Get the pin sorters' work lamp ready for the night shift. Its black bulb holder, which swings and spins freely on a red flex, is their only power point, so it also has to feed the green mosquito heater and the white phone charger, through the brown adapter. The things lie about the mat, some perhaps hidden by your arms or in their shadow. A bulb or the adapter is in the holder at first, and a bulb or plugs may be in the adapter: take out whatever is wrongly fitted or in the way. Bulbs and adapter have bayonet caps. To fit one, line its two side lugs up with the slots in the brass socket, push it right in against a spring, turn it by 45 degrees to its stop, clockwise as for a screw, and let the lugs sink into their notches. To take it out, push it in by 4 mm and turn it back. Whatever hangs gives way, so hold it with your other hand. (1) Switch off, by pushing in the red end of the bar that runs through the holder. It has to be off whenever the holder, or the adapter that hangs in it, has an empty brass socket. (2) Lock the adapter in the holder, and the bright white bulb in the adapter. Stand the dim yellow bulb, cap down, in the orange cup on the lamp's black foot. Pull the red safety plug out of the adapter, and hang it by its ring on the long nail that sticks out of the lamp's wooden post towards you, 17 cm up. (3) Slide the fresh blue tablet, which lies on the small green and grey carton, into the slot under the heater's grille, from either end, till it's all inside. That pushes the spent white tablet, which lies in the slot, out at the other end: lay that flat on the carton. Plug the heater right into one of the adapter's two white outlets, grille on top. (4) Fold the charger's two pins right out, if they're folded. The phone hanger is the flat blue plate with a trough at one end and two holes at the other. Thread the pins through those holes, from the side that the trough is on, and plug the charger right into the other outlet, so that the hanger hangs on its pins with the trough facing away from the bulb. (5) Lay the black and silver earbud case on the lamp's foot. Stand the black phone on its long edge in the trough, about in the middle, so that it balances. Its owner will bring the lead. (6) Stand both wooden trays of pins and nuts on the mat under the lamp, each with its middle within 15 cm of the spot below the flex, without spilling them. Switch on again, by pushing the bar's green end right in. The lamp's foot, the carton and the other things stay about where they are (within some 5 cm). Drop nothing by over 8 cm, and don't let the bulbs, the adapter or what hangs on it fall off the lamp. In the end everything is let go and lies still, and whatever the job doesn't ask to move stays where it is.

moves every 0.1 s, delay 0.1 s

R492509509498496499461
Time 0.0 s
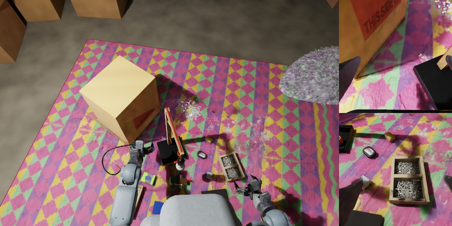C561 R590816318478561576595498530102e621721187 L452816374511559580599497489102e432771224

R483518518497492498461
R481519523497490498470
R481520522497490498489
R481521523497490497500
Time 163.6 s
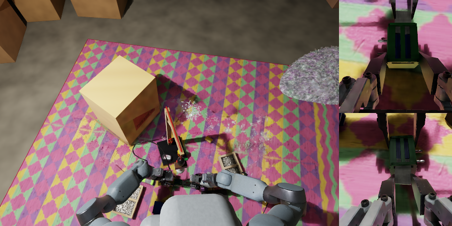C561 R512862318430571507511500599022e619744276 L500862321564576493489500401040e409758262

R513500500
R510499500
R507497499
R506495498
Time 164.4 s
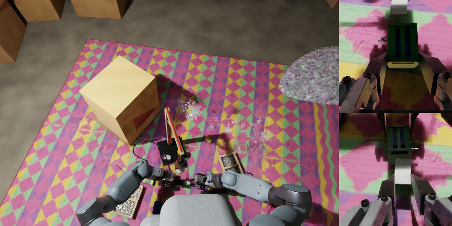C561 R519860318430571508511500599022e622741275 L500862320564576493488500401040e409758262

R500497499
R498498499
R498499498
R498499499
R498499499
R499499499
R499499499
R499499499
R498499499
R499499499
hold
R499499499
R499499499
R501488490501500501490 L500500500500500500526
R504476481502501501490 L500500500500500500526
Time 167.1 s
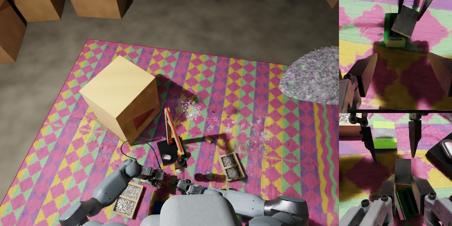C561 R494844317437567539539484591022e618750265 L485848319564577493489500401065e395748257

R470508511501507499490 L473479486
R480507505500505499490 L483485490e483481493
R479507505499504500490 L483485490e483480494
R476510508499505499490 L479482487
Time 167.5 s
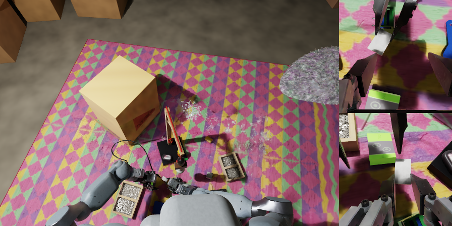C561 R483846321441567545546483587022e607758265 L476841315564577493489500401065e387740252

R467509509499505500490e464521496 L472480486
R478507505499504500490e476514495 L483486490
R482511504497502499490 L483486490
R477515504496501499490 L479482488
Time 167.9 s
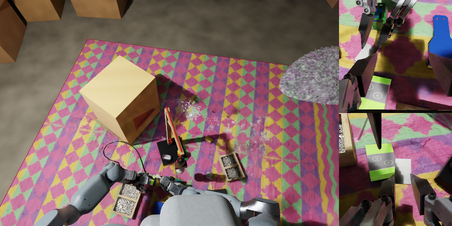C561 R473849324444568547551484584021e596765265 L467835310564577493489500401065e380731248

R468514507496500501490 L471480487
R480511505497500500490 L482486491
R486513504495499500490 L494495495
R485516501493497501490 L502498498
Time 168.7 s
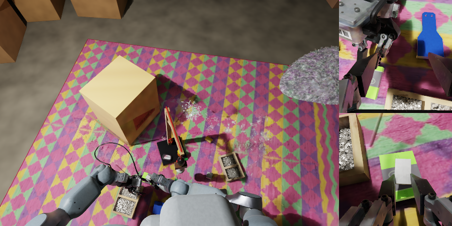C561 R457858326440572534547498588021e581768272 L458829306564577493489500401065e376723244

R498508500
R498507500
R499508499
R500509498500499500490e497498506
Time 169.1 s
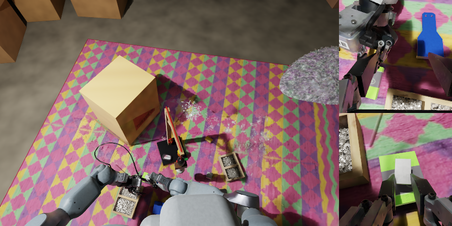C561 R455861326440573532547500588021e579768273 L458829306564577493489500401065e376723244

R499509498e497498506
R500509500
R499505500
R500503499
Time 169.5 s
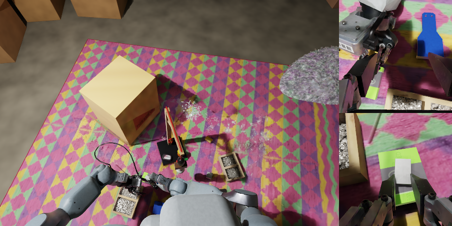C561 R455864326439573532547500589021e577767275 L458829306564577493489500401065e376723244

hold
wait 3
R499500499499500500514
R499500499499500500514
R500500500500500500512
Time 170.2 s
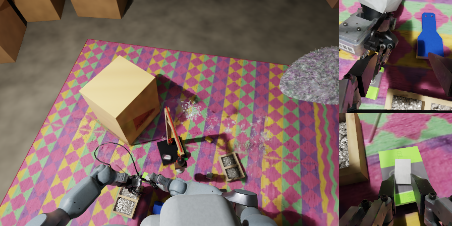C561 R455864326439573531546500589026e577768275 L458829306564577493489500401065e376723244

hold
hold
hold
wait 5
R508488496 L510495494500498495478
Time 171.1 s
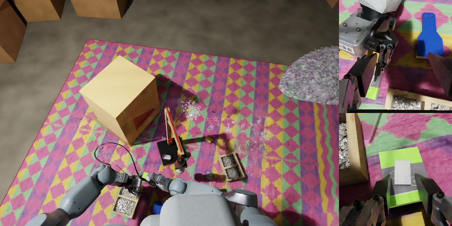C561 R455864326439573532546500589034e578767275 L458829306564577493489500401065e376723244

R515475492 L521490488500497489478
R513472491 L521490485500498489484
R514475488500499501529 L519490489500498490500
R523479486501498499529 L520489493500497489500
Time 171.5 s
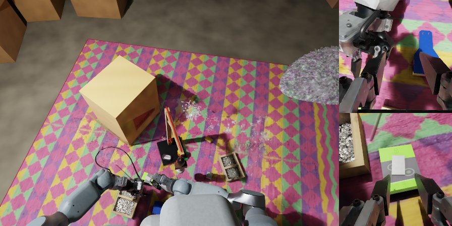C561 R461857324440573532546499589037e586766273 L465825302574567495492501400043e375722242

R528484485502498498521 L521489493500497489500
R526486483502497498506 L520491495500497489500
R527489481502497497500 L520490497500497489500
R531491483503497496500 L520491499500497489500
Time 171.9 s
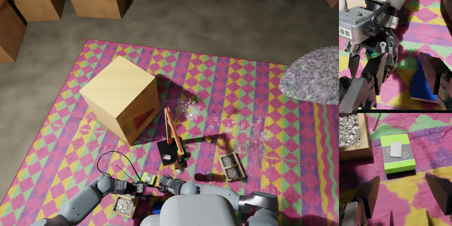C561 R473851319442575533544495590062e598762271 L473821299584555498496502400043e376723240

R519493486502497498500 L514494499501498493500
R520493487501497498500 L514494500501498493500
R527492487501497497500e524484501 L517491501500498491500
R534492486501497496500e528480501 L520490502500497489500
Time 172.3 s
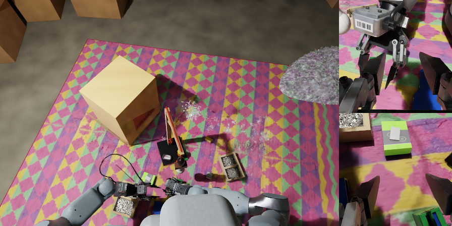C561 R483849314444576533540490591062e607757269 L479817299590544501500502400043e377726239

R521493491501498497500 L513494501500498493500
R521493495500498497500 L513495501500498493500
R528493498499497495500 L517491504500497490500
R537493501498497494500 L521490503500497489500
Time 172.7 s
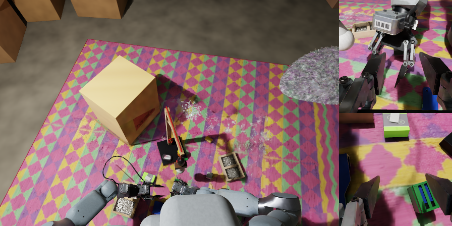C561 R495847310448579531537488592062e615751269 L485814299595532504504502400043e379731238

R522493500499498497500 L514495502500498493500
R521495506497499495500 L514494502500498493500
R526496509494498493500e509480518 L516491504500498491500
R533494518494498493500e511475522 L520490504500498489500
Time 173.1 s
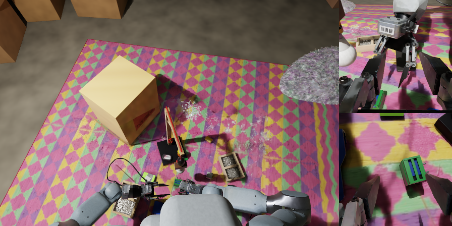C561 R507846311454585526533490594062e622744271 L492810300598521507507501400043e382736238

R523496514497498495500 L513495504500498493500
R520499515495499494500 L514494505500498492500
R524502517492499492500 L518490506500497490500e519523492
R529500528493500490500 L522490506500497489500e523527490
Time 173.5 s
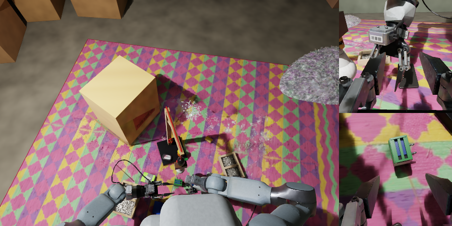C561 R517846315461591517530495595062e624736278 L498807302599508510510500400043e387742237

R530503526493500489500e488462554 L511494505500497493500
R531506524493499487500 L503499504
R530506522495499487500 L500500502
R530508519496500486500e470461549 Le508508491
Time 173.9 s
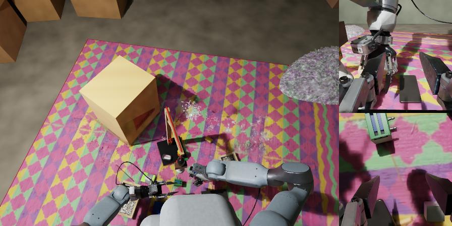C561 R529848323475597506530502595062e619724296 L502805303599500512512499401043e392748234

R533511517495499484500 Le510509488
R527508517497499487500 L501499502
R526509515498500488500e465476530 L500499502
R525511508497500487500
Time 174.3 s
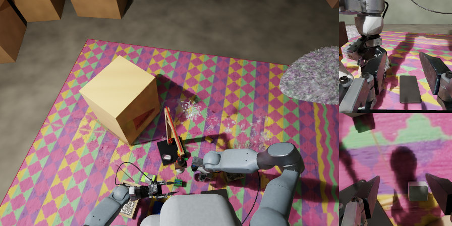C561 R539851328493600499531504595062e607712312 L502805303599500513513499401043e394750231

R524509511498499487500 Le509508491
R516506508499500492500e471487516 Le511509489
R512505506500500494500e475490513 L501499502
R513505505499500493500 L500499502
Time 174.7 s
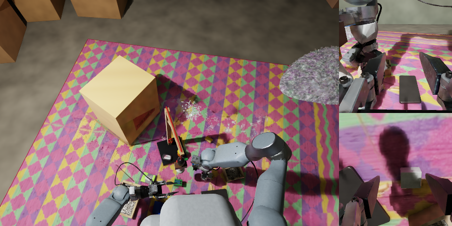C561 R546855330506600495532503595062e594707320 L502805303599500512512499401043e396751229

R511505505499500493500
R508504504499500495500 Le509507493
R507504502499500496500 Le511508491
R507503502499500496500e476492508 L501499502
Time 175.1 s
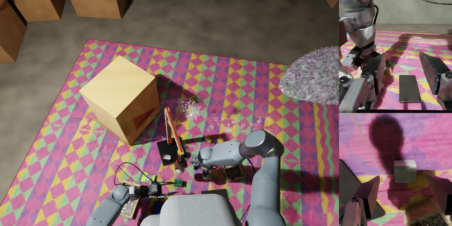C561 R550857331514599494532501595062e587706323 L502805303599500512512499401043e397752228

R507503502500500496500e473491509
R508502504500500496500
R508502503500500496500 Le509507494
R503501502e487496503 Le509506494
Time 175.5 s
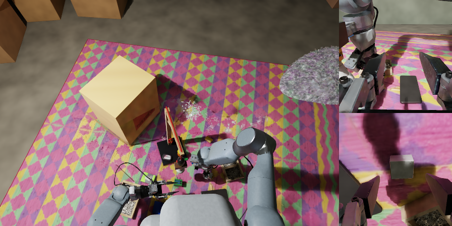C561 R553858332519598493532500595062e580704326 L502805303599500512512499401043e399753226

Re489496503
hold
hold
hold
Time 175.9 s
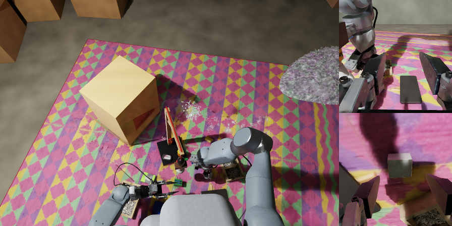C561 R553858332521598493532500595062e577703326 L502805303599500513513499401043e401755225

hold
R501509499
R503516498
R505518495499501500500
R503511495e489505501
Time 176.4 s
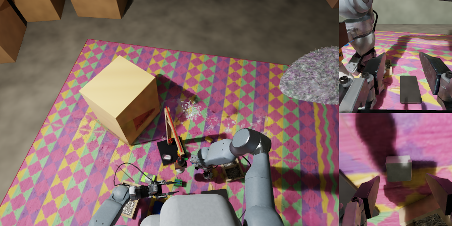C561 R554862332520598493533500595062e576705326 L502805303599500513513499401043e401755225

R502509498e487502501
R503509499
R505509499
R503509496
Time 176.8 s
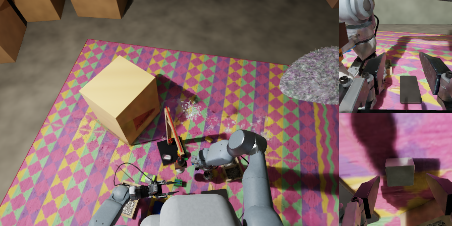C561 R555865332520598493533500594062e573707326 L502805303599500513513499401043e401755225

R501508497
R501508497
R502508497
R502507497
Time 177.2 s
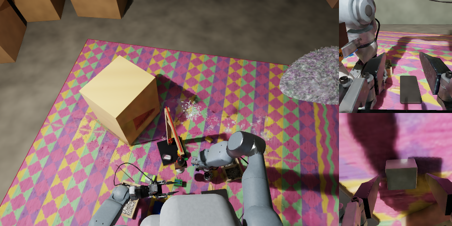C561 R555868331520598492533500594062e572710326 L502805303599500513513499401043e401755225

R501504498
R500502498e495500501
R500501498500500500460e495499501
R500500499500500500460
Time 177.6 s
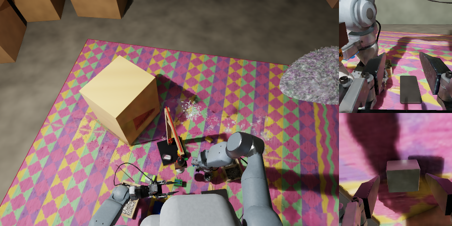C561 R556869331520598492533501594058e572711326 L502805303599500513513499401043e401755225

R500500500500500500460
R500500498500500500463
R500500498500500500463
R500500498499500500463
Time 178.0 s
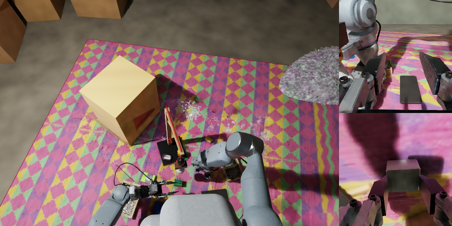C561 R556869331520598493534500594038e571711326 L502805303599500513513499401043e401755225

hold
hold
hold
hold
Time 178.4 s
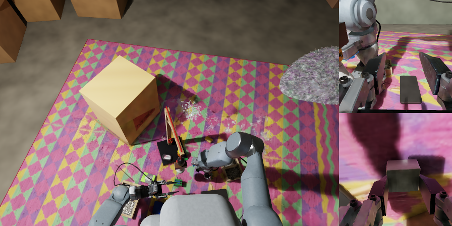C561 R555869330520598492534501594038e572709326 L502805303599500513513499401043e401755225

R499485499501500502490 L510500501
R498470498501499503490 L519500502
R497462498500499504490 L525498502
R495475497500499503490 L515498502
R491480493500498510490 L521498502
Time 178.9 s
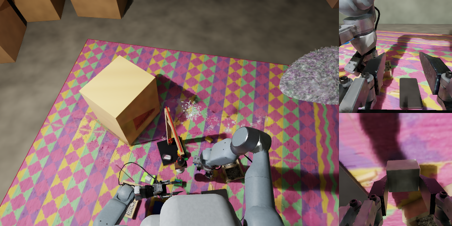C561 R555859331517598493533501595038e577700327 L509805303599500513513499401043e404757225

R486479487501497517490 L530500504e519513500
R489474486501497519490 L524497502e517511499
R488474484501496519490 L507497502
R488474484501496519490 L497501502
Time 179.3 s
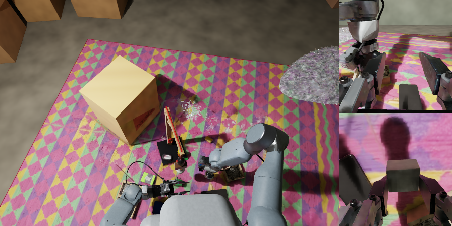C561 R550851328494600496527505596038e588691325 L518805304599499512512499401043e409761224

R488474484501496519490
R488474485501496519490
R487474485501496519490e540492479
R488474486501497519490e539496477 Le506503496
